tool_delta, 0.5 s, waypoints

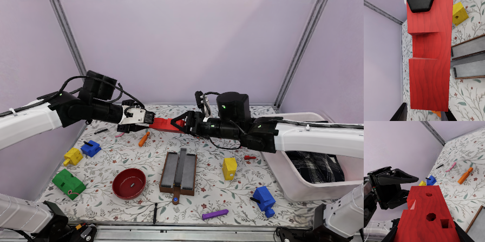R -10 365 417, -85 27 44, 48 74 47, 60. L -119 378 452, 71 58 40, -14 67 -73, 41. Camera 649, 0 64 77, 100 1 0

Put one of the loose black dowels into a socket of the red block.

R500500500500500500460 L508548484504482466499
